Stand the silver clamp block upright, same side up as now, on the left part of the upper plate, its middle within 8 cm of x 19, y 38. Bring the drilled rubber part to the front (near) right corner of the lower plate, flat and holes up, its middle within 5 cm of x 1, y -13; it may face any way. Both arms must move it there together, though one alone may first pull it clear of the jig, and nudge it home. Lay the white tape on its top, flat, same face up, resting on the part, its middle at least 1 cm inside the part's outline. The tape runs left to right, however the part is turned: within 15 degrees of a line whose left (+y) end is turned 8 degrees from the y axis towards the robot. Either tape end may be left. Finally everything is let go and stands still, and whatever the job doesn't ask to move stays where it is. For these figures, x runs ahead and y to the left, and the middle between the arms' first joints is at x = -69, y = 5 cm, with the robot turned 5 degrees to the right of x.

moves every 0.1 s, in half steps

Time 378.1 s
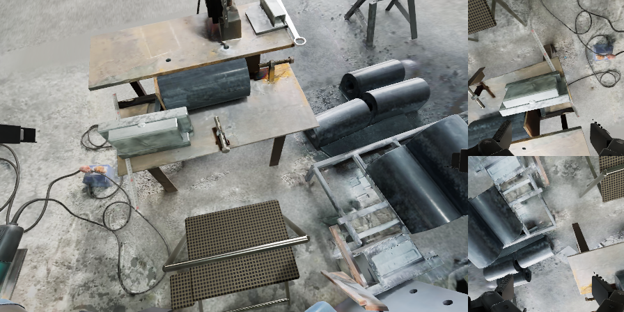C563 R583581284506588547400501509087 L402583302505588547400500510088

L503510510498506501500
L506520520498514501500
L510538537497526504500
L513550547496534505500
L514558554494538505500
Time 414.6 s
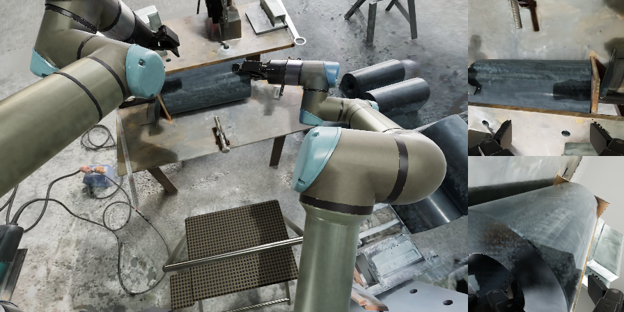C563 R492651407406516529470418451080 L445618384517589542404525486087

hold
R501500497500500500489
R501500497500498500489
R503498496500498500490
R503490496
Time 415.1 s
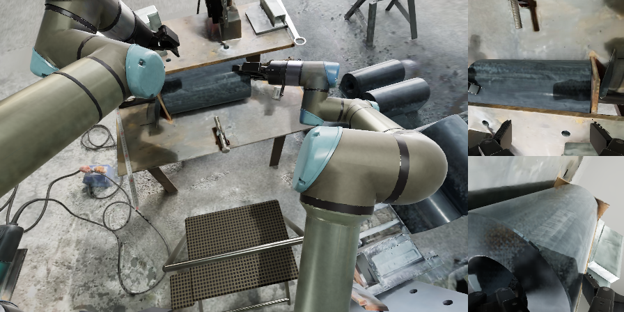C563 R492652406406517528471418451069 L445618384517589542404525486087

R501490497
R499494498
R500494500
R500492500
R500492500
R500494500
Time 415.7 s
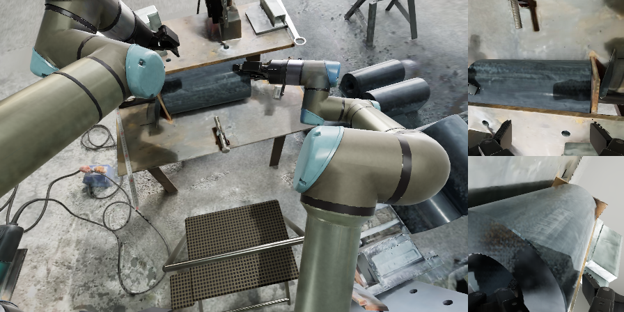C563 R492651406406517528471418450069 L445618384517589542404525486087

R500496500
R500494500
R500494500
R500496500
hold
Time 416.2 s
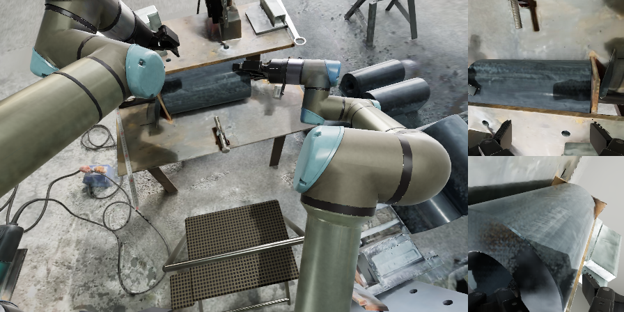C563 R492650406406517528471418450069 L445618384517589542404525486087

R499498498
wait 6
R500498500
hold
R500496500
R502496499
R501496497
R501496497
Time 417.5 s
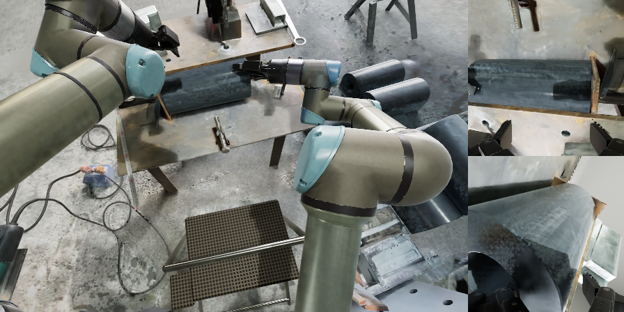C563 R492650406406517528471418451070 L445618384517589542404525486087

R499496498
R500496500501502502500
R500496500
R499496498
hold
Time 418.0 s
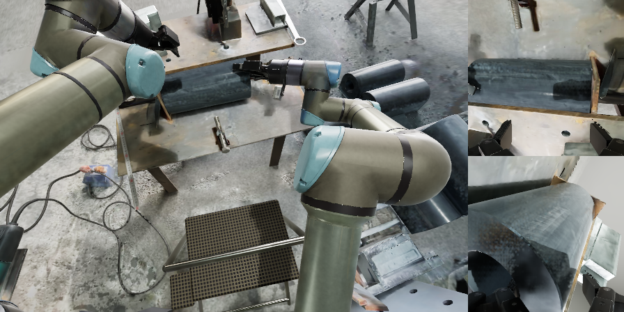C563 R492650406406516529471418451070 L445618384517589542404525486087

hold
R499498498
hold
R498498496
R499498498
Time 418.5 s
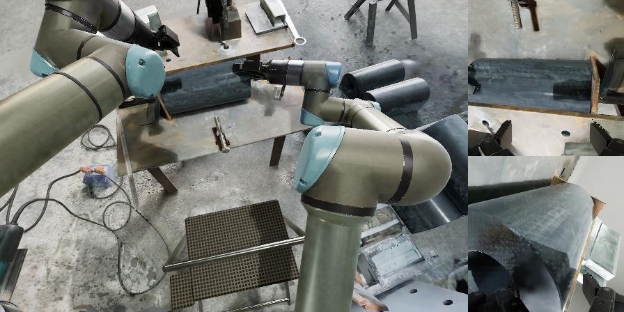C563 R492650405406516529471418451070 L445618384517589542404525486087

R499498498
R499498498
hold
R500498496
R498498496
R499498498500502500500
R499498498
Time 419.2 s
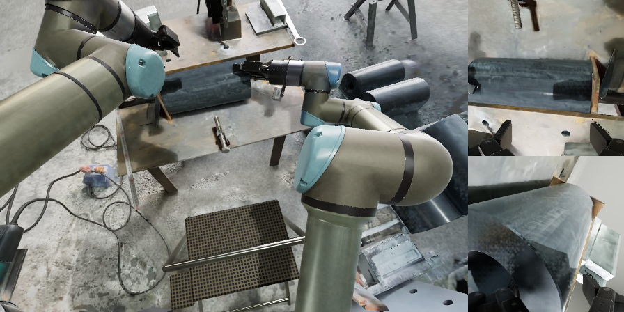C563 R492650405406516530470418451070 L445618384517589542404525486087

hold
R500500500
hold
R500502500
R500506500
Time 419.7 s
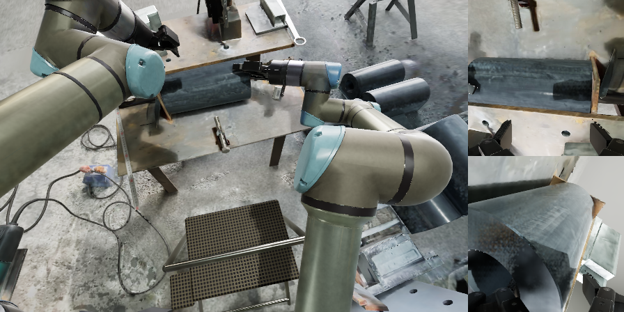C563 R493650405406516530470418451070 L445618384517589542404525486087

R500508500
R496508509
R496508509
R497508508
R498508501499500498510
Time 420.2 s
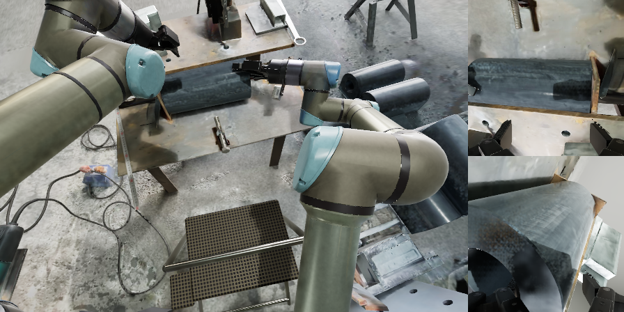C563 R492650406406516530470418451070 L445618384517589542404525486087

R498510501499500498510
R500510500498500501510
R503510501
R503510501
R504510503
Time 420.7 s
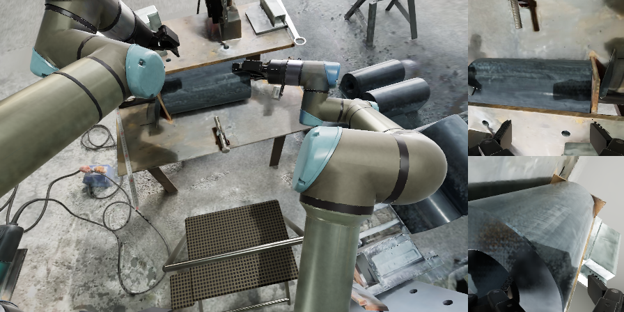C563 R492650406406515530471418451080 L445618384517589542404525486087

R503510501
R503510501
R501508502
R501504502
hold
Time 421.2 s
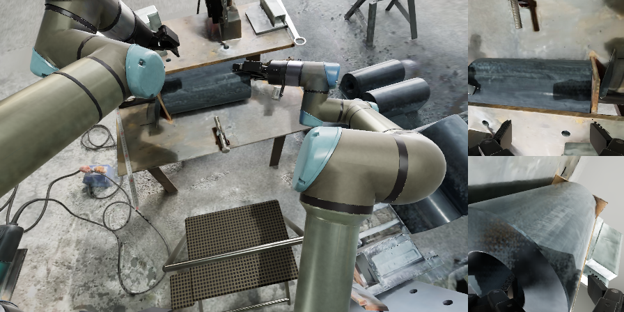C563 R492651406406516530471418451080 L445618384517589542404525486087

hold
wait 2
R499498498501500497494
R500498496501500497494
R500494496501500497490
R500494496
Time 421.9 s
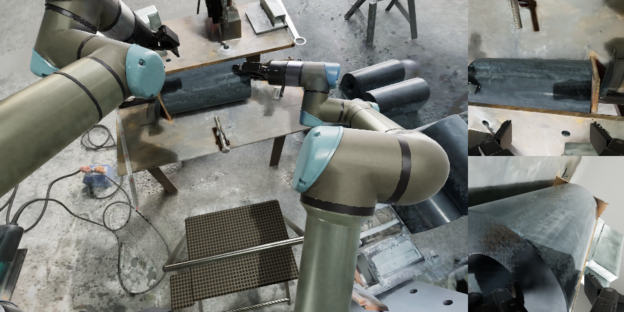C563 R492651406406517530470418451072 L445618384517589542404525486087

R501494497
R501494497
R502494499
R500496500
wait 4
R500496500
R500496500
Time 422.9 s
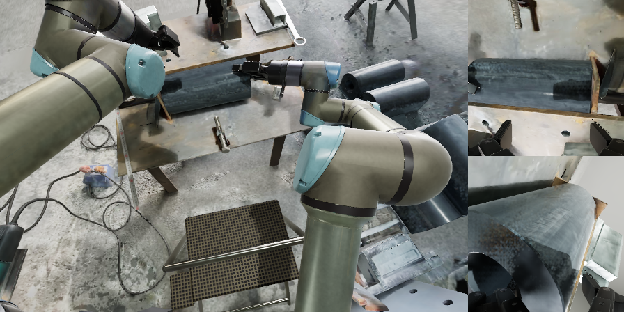C563 R492650405406517530470418451070 L445618384517589542404525486087

hold
R499498498
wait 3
R500496500
hold
R500496500
R500496500
R500496500
R500494500
R500494500
R500494500
R500494500
R500494500
R500494500
R500494500
R500494500
R500494500
R500494500
R500496500
R500496500
R500496500
R500496500
R500496500
R500496500
R500496500
R500496500
R500496500
R501496502
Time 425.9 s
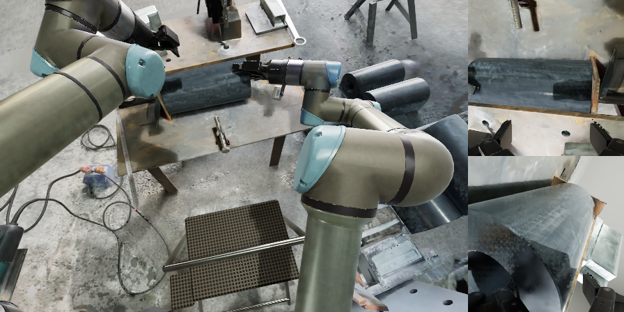C563 R492650405406517530470418451070 L445618384517589542404525486087

R501496502501498502500
R501496502
R501496502
R500500500
R500500500500500500500
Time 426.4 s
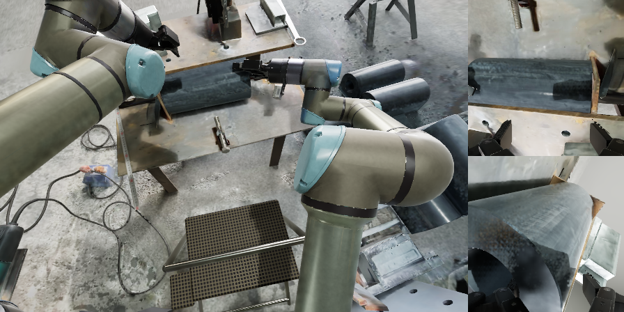C563 R492649406406517530470418451070 L445618384517589542404525486087

R500508500
R500508500
R497506490
R497506490
R495506491
